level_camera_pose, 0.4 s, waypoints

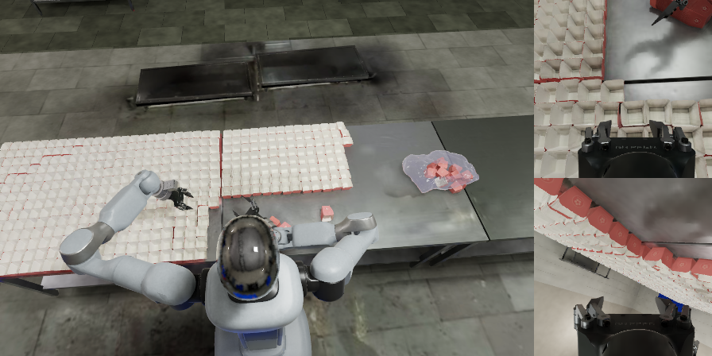R -147 1283 637, -68 24 70, -60 36 -71, 79. L -374 1282 641, 41 90 16, 8 14 -99, 59. Camera 1428, 0 85 52, 100 0 0
R463821409432524570440536429079 L407820410541590516508514401059

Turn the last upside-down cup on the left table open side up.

R463821409432524570440536429080 L406817409542590516508514401060
